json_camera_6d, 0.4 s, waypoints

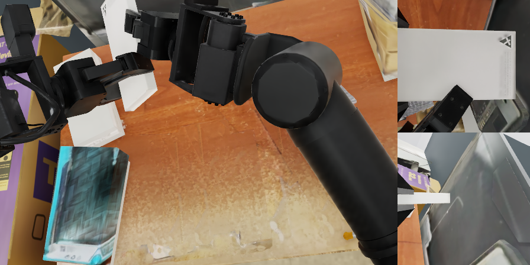R -90 -164 675, -56 -39 73, 81 -8 57, 13. L -93 -85 695, 76 -25 60, 52 -32 -79, 87. Camera 739, -29 -32 -90
{"right": {"position": [-0.090, -0.164, 0.675], "rotation": [0.159, -0.919, -0.361, 0.814, -0.085, 0.574], "gripper": 0.013}, "left": {"position": [-0.093, -0.085, 0.695], "rotation": [-0.391, -0.914, 0.110, 0.523, -0.319, -0.791], "gripper": 0.087}}

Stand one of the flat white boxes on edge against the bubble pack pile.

{"right": {"position": [-0.085, -0.157, 0.678], "rotation": [0.115, -0.921, -0.373, 0.839, -0.111, 0.533], "gripper": 0.000}, "left": {"position": [-0.124, -0.076, 0.691], "rotation": [-0.391, -0.914, 0.111, 0.521, -0.319, -0.791], "gripper": 0.106}}
